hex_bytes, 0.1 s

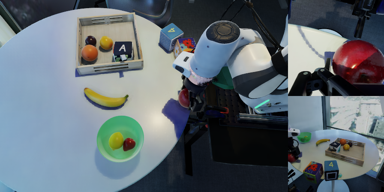R 177 647 317, -1 100 -1, 17 -1 -98, 85. Camera 676, 1 89 45, 100 -1 0

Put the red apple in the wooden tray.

80080080080080080062E
